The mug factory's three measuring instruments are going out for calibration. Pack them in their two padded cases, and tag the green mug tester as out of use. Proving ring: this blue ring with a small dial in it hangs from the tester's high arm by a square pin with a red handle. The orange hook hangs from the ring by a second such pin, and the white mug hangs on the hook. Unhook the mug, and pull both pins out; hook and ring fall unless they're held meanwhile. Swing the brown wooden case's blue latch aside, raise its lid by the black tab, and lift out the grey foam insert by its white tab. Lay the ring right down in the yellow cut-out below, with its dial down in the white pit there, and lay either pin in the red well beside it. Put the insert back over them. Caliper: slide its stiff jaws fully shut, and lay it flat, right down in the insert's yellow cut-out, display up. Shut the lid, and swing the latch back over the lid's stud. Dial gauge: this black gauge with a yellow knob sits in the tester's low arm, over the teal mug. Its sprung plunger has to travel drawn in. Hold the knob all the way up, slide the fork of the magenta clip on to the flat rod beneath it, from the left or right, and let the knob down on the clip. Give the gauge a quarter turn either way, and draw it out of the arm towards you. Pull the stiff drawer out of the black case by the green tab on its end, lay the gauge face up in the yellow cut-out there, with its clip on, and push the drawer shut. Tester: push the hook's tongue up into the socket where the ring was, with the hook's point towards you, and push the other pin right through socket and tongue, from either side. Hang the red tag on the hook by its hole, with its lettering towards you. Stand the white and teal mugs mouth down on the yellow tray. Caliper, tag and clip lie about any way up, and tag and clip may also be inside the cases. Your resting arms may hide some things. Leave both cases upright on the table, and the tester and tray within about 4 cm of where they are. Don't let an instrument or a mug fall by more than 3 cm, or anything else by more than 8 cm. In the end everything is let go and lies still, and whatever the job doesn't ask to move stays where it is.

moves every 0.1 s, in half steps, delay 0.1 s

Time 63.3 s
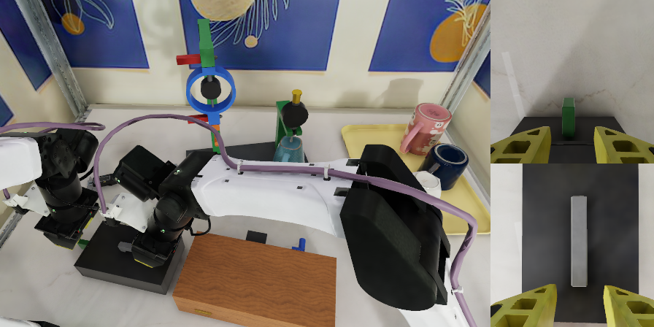C546 R452633324454589509522501597031 L414637334476597508522497598029

R470504506505500510500 L490536507
R472504506505500510500 L490532503
R476508506502502506500 L490530501
R478508506502502506500 L490530497494502502500
R478506506502502506500 L490532495492502503500
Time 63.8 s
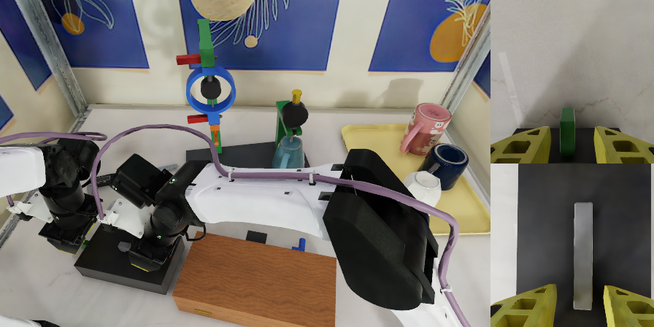C546 R450636324453588510522501598031 L413641334476597509522496598029

R480500505502502506500 L490528495492502503500
R482494505503502508500 L492522495494502502500
R484490505503502508500 L494516496
R486492503502502506500 L494514496494502502500
R488492503502502506500 L494514496494502502500
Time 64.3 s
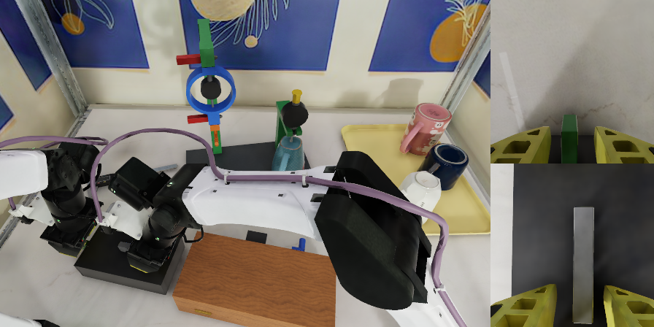C546 R449638324453588510522501598031 L412643334475597508521497598029

R488492503502502506500 L494514496494502500500
R488494503 L494512496
R492496503 L496506498
R496498502
hold
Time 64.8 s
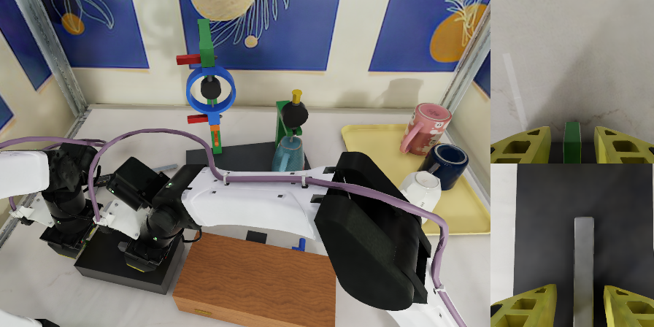C546 R447637325451587511521500598031 L412644334475597506522499598029

hold
hold
hold
R502500498500500500469 L502500500500500500472
R502502500500500500469 L502500500500500500472
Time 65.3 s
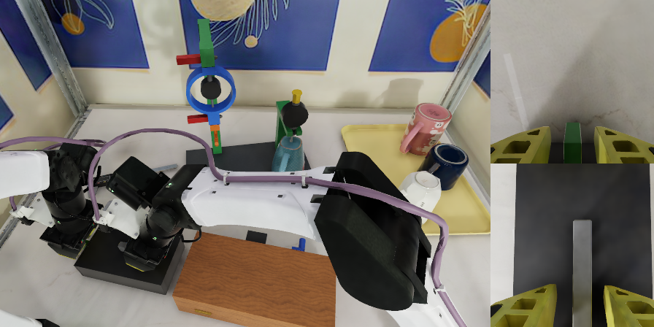C546 R447637325451586512522500597021 L412644333475597506522500597020

R502502498498500500489 L502500500500500500490
R502502498500498500489 L502500500500500500491
R502502498500498500489 L502500500500500500491
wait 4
L471498508500502500491
L441498516500506500491
L439498520500508500491
R504502498 L429498523500508502491
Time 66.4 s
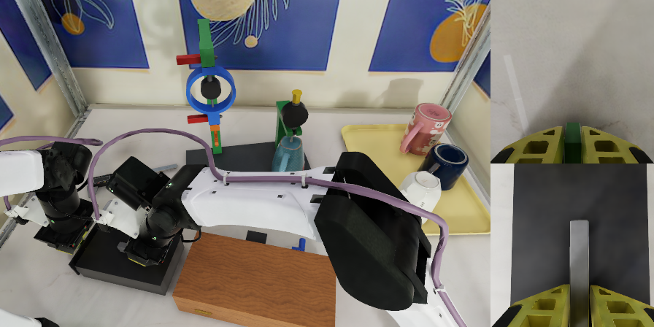C546 R447637325451586512523500597012 L407644334475597506522500598011

R504502500 L426496523500508502491
R504502500 L433496523500508502491
R504502498 L427496523500508502491
R504502500 L422496524500508502491
R504502500 L429496521500508502491
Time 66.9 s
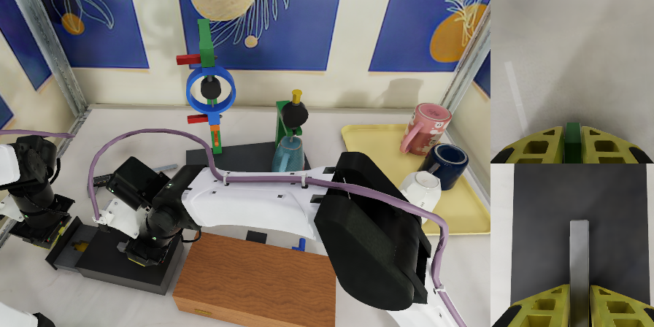C546 R447637325450586512522500597012 L395644337475597506522500597011

R504502500 L425494521500506502491
R504502498 L429494521
R504502500 L429494521
R504502500 L435494519
R504502498 L445494516500504502491
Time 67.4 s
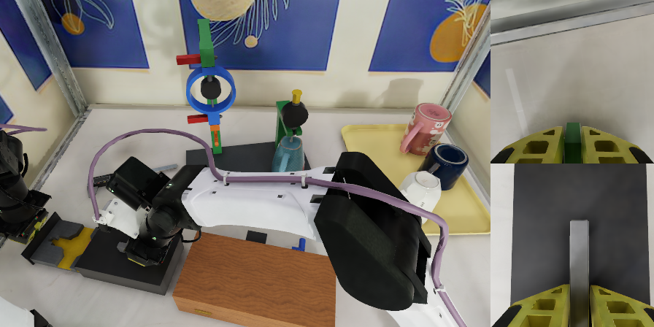C546 R447637325450586512522500597012 L382644340475597506522500597011

R504502498 L451494514
R504502500 L463494511
R506502500 L467494510
R506502500 L469494510500502502491
R506502500 L467494510
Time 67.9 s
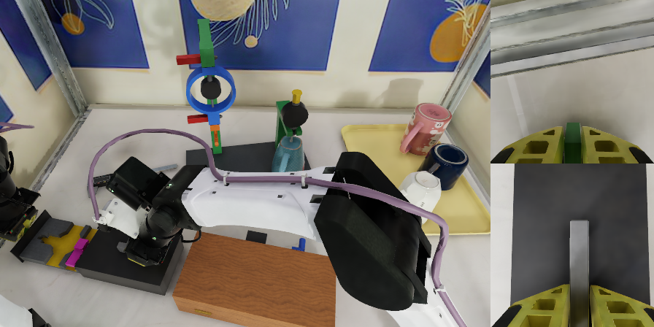C546 R447637325450586512523500597012 L376644341475597506522500597011

R506502500 L465494511
R506502498 L467494508500500502491
R506502500 L467494508
R506502500 L473492508
R506502500 L476494506
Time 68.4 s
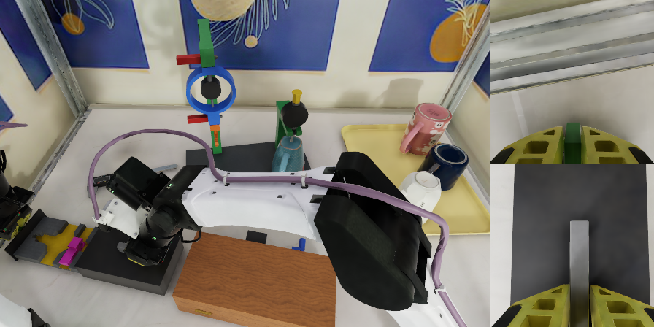C546 R446637325450586512523500597012 L373644342475597506523500597011

R506502498 L480494505
R506502500 L482494505
R506502500 L482494505
R506502500 L482494505
R506502498 L484494503
R506502498 L488494503
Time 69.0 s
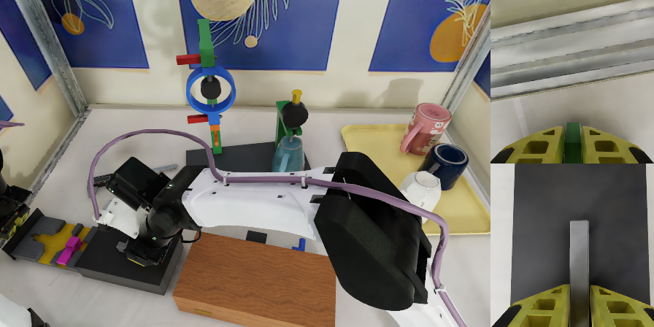C546 R446637325450586512523500597012 L371644343475597505523500597011

R508502497 L490494503
R508502497 L490494501
R508502497 L490494501
R508502497 L490494501
R504498500500500498531 L496496500502500502533
R498496502500500502531 L500498500500500500533
R498496502500502500522 L502498502500500500523
R496490502 L509498507
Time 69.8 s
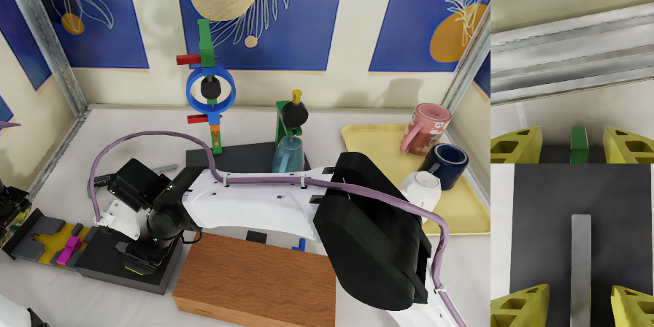C546 R447638325451586511522500598041 L370644342475597505522501598042

R494488504 L511498507
R494488504 L511498507
R502476502 L516486503
R512464499 L520472497500502498500
R532436502 L526444494500506498500
R551406506500504506500 L532418496504512498500
R560392524503504510500 L535422491506522498500
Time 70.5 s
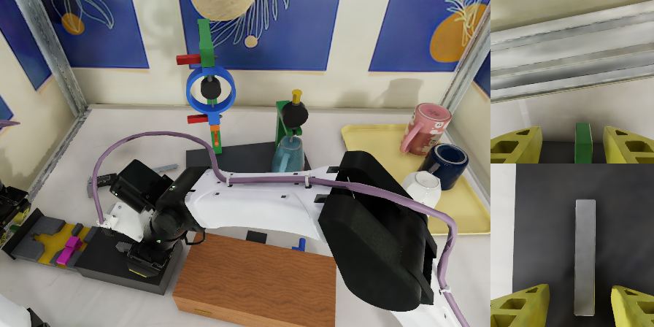C546 R450637323453587510521500598041 L371642341476597503522503597042

R563390540505504514500 L537440485506530496500
R568406549503506514500 L543468479501534492500
R551438534499504510500 L539486481501528488500
R548446527499502510500 L542494477501530488500
R552442524499500512500 L546496475501532486500
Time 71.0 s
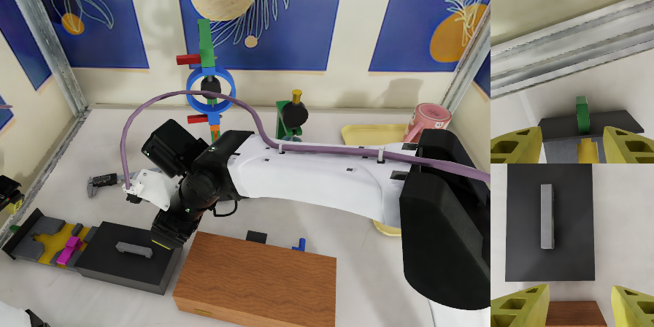C546 R462623330450585515525498597041 L373633340475597508536501593042

R562430528499500514500 L546494471503534488500
R548430529501500516500 L538492477505528488500
R546428529503500518500 L538494475505528490491
R550434524501500516500 L540494477505532488491
R562434528501500516500 L544496473505534488495
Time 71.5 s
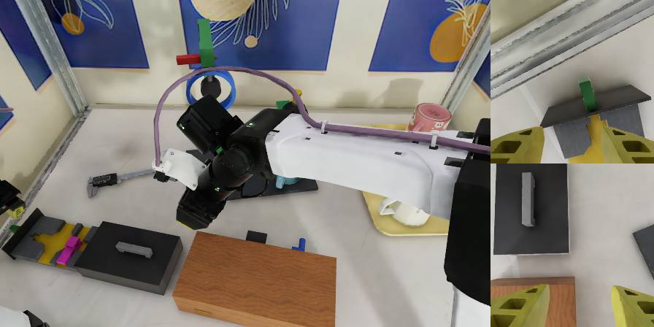C546 R473616335447584516526498597041 L376632337480597511551501586037

R550438526501502516500 L539494479507528489500
R550436524503500516500 L541496479507530489500
R552436522503500518500 L543498479507532489500
R562436528501500518500 L546498477507534489500
R552442524501500516500 L543498481507528489500
